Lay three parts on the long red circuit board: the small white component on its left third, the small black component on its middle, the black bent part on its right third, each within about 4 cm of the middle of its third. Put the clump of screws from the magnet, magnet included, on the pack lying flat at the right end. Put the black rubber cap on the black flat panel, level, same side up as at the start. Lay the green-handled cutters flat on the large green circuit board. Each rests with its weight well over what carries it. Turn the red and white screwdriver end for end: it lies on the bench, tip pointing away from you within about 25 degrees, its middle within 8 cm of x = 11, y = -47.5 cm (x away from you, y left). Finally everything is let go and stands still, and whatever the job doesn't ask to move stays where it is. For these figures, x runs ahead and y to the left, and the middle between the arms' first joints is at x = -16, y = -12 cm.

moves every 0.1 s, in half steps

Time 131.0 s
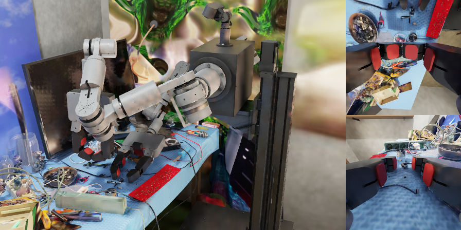C520 R447711642463527411408500538065e516624764 L427679608500600500592500462000e436607554

R500500500500500500513
hold
R500500500500500500517
R500500500500500500509
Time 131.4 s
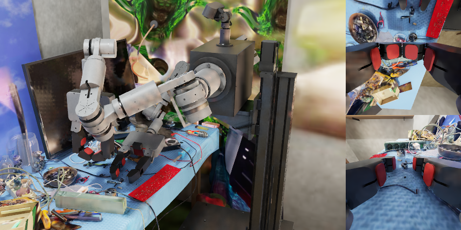C520 R447711642463527411408500538068e516624764 L427679608500600500592500462000e436607554

hold
R500502500500500500516
hold
R502500499500500500508
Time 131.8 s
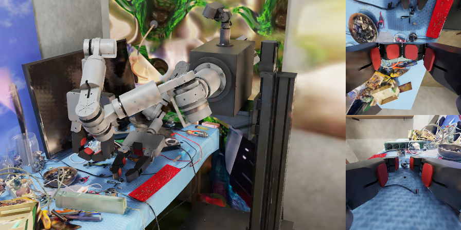C520 R447711642463527411408500538058e516624764 L427679608500600500592500462000e436607554

R500498500500500500519
hold
R500500500500500500510
R500500500500500500513
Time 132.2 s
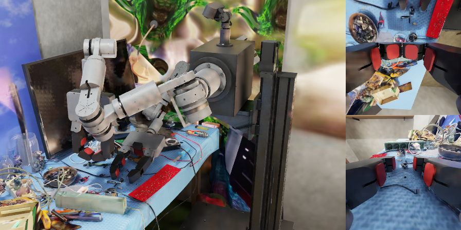C520 R447711642463527411408500538056e516624764 L427679608500600500592500462000e436607554

hold
R500500500500500500519
hold
hold
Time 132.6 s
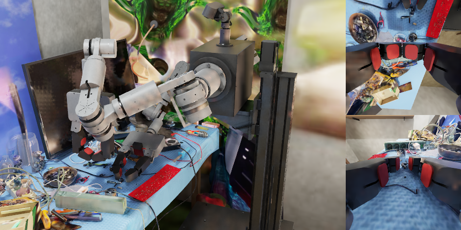C520 R447711642463527411408500538038e516624764 L427679608500600500592500462000e436607554

R500500500500500500516
hold
R500500500500500500507
R500500500500500500521
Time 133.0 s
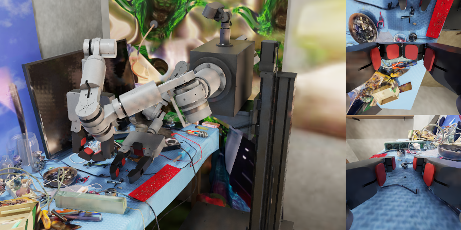C520 R447711642463527411408500538061e516624764 L427679608500600500592500462000e436607554

hold
R500500500500500500511
R500500500500500500514
hold
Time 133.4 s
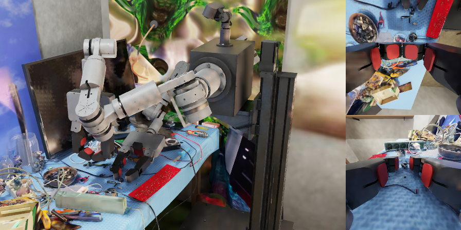C520 R447711642463527411408500538045e516624764 L427679608500600500592500462000e436607554

R500500500500500500516
hold
hold
R500500500500500500516
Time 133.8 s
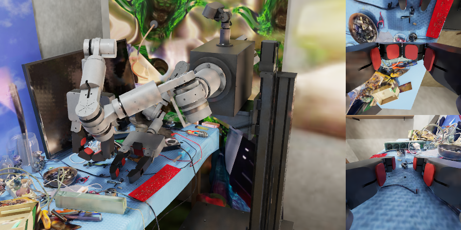C520 R447711642463527411408500538070e516624764 L427679608500600500592500462000e436607554

hold
R500500500500500500507
R500500500500500500518
hold
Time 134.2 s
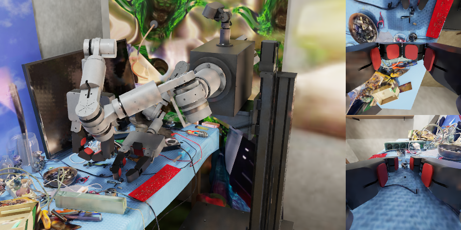C520 R447711642463527411408500538056e516624764 L427679608500600500592500462000e436607554

R500500500500500500514
R500500500500500500506
hold
R500500500500500500519
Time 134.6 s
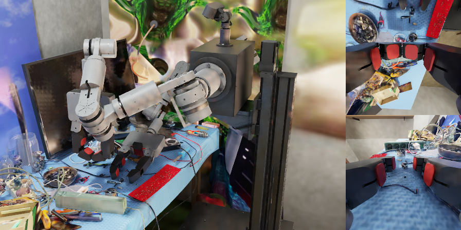C520 R447711642463527411408500538070e516624764 L427679608500600500592500462000e436607554

hold
hold
R500500500500500500522
hold
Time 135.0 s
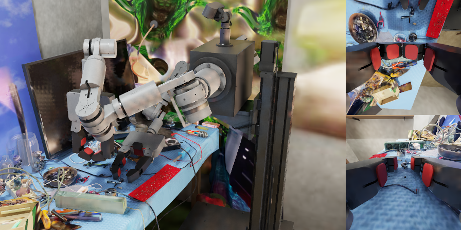C520 R447711642463527411408500538054e516624764 L427679608500600500592500462000e436607554

R500500500500500500509
R499500498500500500514
hold
R500500500500500500517
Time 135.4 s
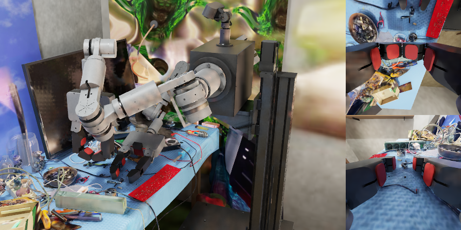C520 R447711642463527411408500538068e516624764 L427679608500600500592500462000e436607554

hold
hold
R500500500500500500512
hold
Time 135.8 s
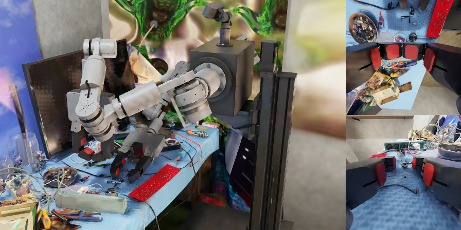C520 R447711642463527411408500538066e516624764 L427679608500600500592500462000e436607554

hold
R502500499500500500512
hold
R500500500500500500505
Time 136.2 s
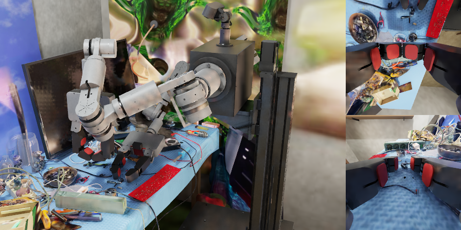C520 R447711642463527411408500538060e516624764 L427679608500600500592500462000e436607554

R500500500500500500518
hold
R500500500500500500513
R500500500500500500507
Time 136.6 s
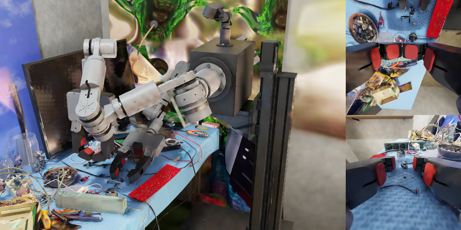C520 R447711642463527411408500538056e516624764 L427679608500600500592500462000e436607554

hold
R500500500500500500518
hold
hold
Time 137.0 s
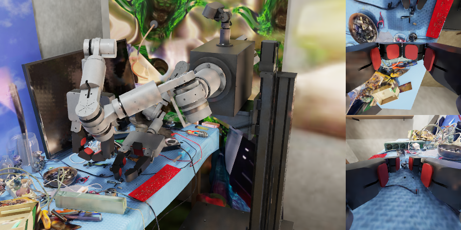C520 R447711642463527411408500538039e516624764 L427679608500600500592500462000e436607554

R500500500500500500522
hold
R500500500500500500508
R498502501500500500515
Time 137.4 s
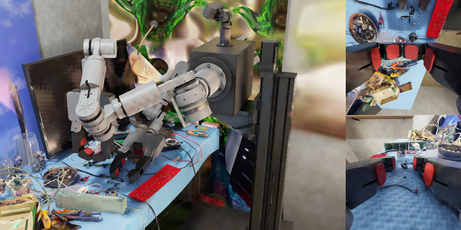C520 R447711642463527411408500538059e516624764 L427679608500600500592500462000e436607554

R500500500
R500500500500500500514
R500500500500500500505
hold
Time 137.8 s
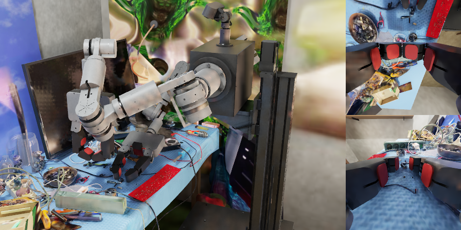C520 R447711642463527411408500538043e516624764 L427679608500600500592500462000e436607554

R500500500500500500517
R500500500500500500508
hold
R500500500500500500517
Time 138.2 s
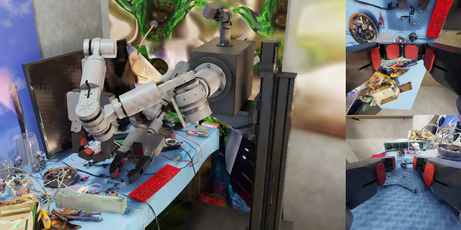C520 R447711642463527411408500538067e516624764 L427679608500600500592500462000e436607554

hold
R500500500500500500506
R500500500500500500520
hold
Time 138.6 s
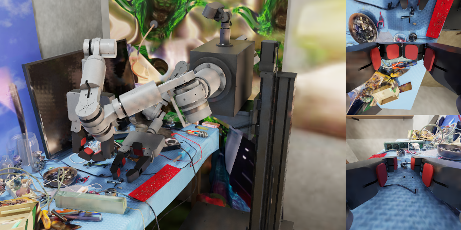C520 R447711642463527411408500538055e516624764 L427679608500600500592500462000e436607554

R500500500500500500509
R500500500500500500514
hold
R500500500500500500514
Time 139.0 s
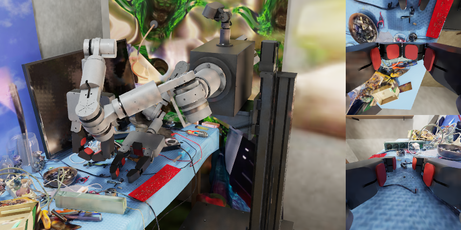C520 R447711642463527411408500538065e516624764 L427679608500600500592500462000e436607554

R500500500500500500506
hold
R500500500500500500518
hold
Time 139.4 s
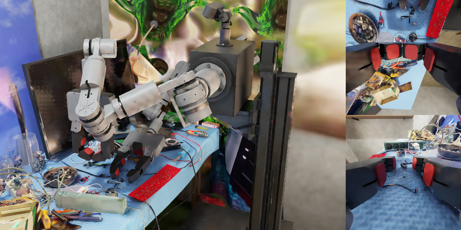C520 R447711642463527411408500538053e516624764 L427679608500600500592500462000e436607554

hold
R500500500500500500518
hold
R500500500500500500509
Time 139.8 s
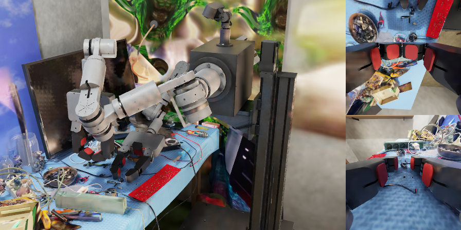C520 R447711642463527411408500538061e516624764 L427679608500600500592500462000e436607554

R500500500500500500517
hold
R500500500500500500514
R500500500500500500506
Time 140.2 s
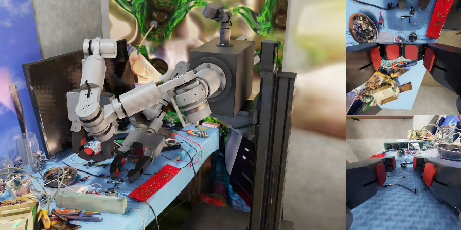C520 R447711642463527411408500538055e516624764 L427679608500600500592500462000e436607554

hold
R500500500500500500518
hold
hold
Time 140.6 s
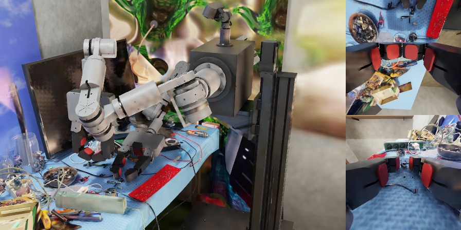C520 R447711642463527411408500538055e516624764 L427679608500600500592500462000e436607554

R500500500500500500523
hold
R500500500500500500509
R500500500500500500514
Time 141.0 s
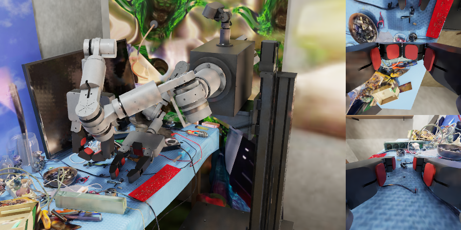C520 R447711642463527411408500539070e516624764 L427679608500600500592500462000e436607554

hold
R500500500500500500517
hold
hold
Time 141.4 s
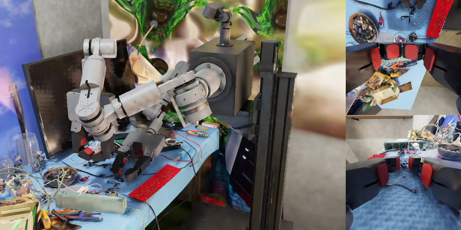C520 R447711642463527411408500539054e516624764 L427679608500600500592500462000e436607554

R500500500500500500516
hold
R500500500500500500506
R500500500500500500520
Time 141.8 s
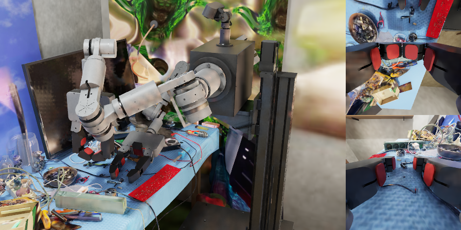C520 R447711642463527411408500539061e516624764 L427679608500600500592500462000e436607554

hold
R500500500500500500510
R500500500500500500512
hold
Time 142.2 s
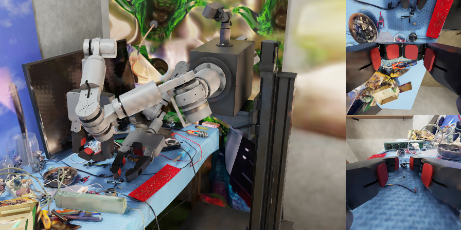C520 R447711642463527411408500539057e516624764 L427679608500600500592500462000e436607554

R500500500500500500516
R500500500500500500509
hold
R500500500500500500516
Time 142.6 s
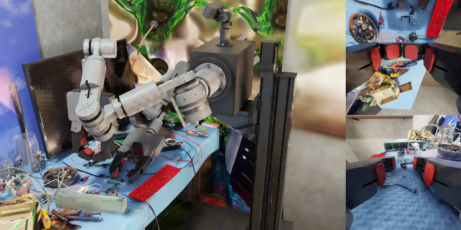C520 R447711642463527411408500539070e516624764 L427679608500600500592500462000e436607554

hold
R500500500500500500505
R500500500500500500521
hold
